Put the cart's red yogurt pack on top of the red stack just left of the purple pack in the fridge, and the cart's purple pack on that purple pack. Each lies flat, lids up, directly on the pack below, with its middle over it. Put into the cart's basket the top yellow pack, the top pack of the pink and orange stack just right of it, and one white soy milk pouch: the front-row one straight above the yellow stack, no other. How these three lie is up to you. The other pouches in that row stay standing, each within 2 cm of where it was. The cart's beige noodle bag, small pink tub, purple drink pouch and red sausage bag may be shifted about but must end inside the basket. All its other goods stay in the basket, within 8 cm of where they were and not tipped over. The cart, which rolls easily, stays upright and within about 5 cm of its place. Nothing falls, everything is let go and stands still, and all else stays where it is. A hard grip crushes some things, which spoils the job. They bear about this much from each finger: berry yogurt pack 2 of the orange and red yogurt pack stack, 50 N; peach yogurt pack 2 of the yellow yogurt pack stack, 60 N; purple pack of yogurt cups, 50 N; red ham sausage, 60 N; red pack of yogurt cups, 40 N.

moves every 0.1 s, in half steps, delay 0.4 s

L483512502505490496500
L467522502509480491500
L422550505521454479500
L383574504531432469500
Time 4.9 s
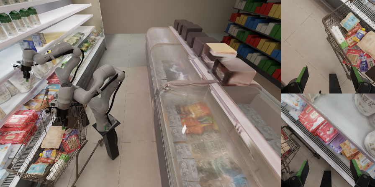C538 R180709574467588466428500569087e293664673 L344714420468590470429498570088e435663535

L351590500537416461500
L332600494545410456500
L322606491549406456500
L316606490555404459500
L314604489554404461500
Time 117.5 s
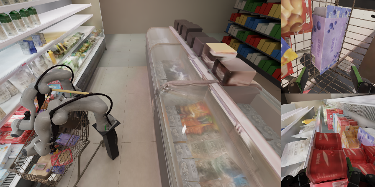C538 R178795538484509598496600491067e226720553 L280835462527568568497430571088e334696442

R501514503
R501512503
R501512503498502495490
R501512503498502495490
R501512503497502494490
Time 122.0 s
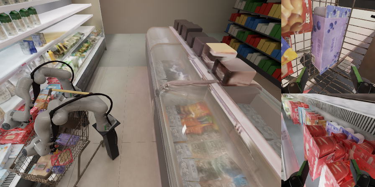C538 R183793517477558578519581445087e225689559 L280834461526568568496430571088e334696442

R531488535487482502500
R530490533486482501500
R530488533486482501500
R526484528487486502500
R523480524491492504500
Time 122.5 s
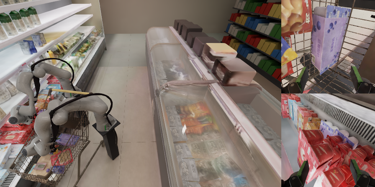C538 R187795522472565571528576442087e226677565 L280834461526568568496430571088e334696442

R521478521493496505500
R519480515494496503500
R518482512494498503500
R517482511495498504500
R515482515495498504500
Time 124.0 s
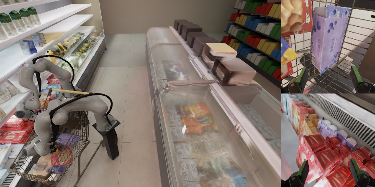C538 R191794527465569563533572439087e228666573 L280834461526568568496430571088e334696442

R499504493
R499504493
R506504506495504497460
R511506517488508493460
R526510549474514485460
R541508582462520479460
R543498608457508474460
R537484623457494474460
R519474614466480479463
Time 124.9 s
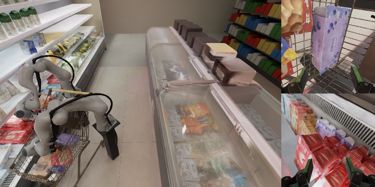C538 R191795526466572561534569436065e228665574 L280834461526568568497430571088e334696442

R503474598476472482478
R482474570485478490492
R465480547493484496500
R455484532497492498500
R450488525499494497500
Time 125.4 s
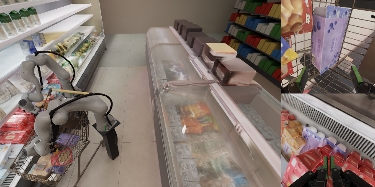C538 R193799540478589539544545422001e227653589 L280834461526568568497430571088e334696442

R446490523
R439490523
R432490520
R429490518
R428490515
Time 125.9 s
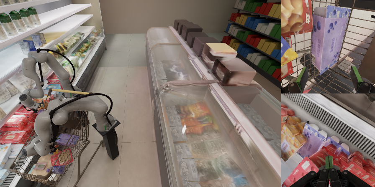C538 R188798545478591535549541423000e228649596 L280834461526568568497430571088e334696442

R427492512
R438494509
R446496507
R467494502
R482490499
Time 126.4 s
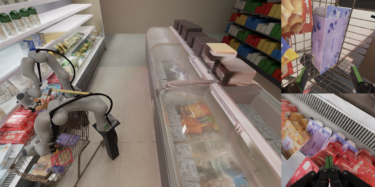C538 R179797548478591535549541423000e226649597 L280835461526568568497430571088e334696442

R507474499
R528458499
R537450500
R540446506
R535454515
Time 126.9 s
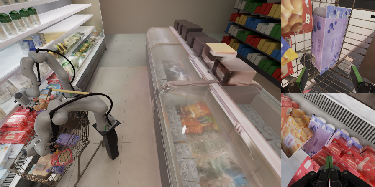C538 R175796549478591535549541423000e225649598 L280835461526568568497430571088e334696442

R529466523
R523476524
R519482524
R518482521
R519482520
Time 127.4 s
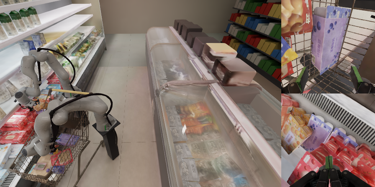C538 R178792546476591533551541424000e228647600 L280835461526568568496430571088e334696442

R514482517
R509486512
R505490507
R500498504
hold
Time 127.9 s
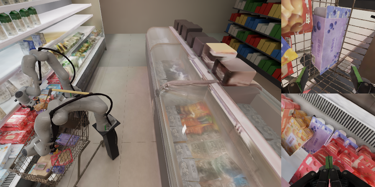C538 R179791547477591534550541424000e229646601 L280835461526568568496430571088e334696442

R497504498
R497506496
R498506495
R498506495
R498506495
